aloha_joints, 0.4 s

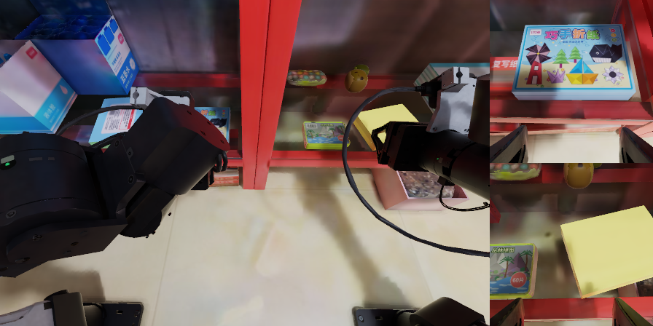R joints 22 57 57 -39 18 15, 302 -253 87, 80 0 -60, -1 -100 -1, 60. L joints -57 77 70 -49 -41 -43, 270 112 77, 78 1 -62, 0 -100 -1, 63. Camera 62 7 375, 52 1 -85, 2 -100 0
[-0.987, 1.342, 1.226, -0.858, -0.718, -0.756, 0.64, 0.389, 1.002, 0.999, -0.681, 0.314, 0.255, 0.61]

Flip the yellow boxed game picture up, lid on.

[-0.987, 1.342, 1.226, -0.858, -0.718, -0.756, 0.65, -0.044, 1.027, 0.993, -0.628, -0.179, -0.139, 0.80]
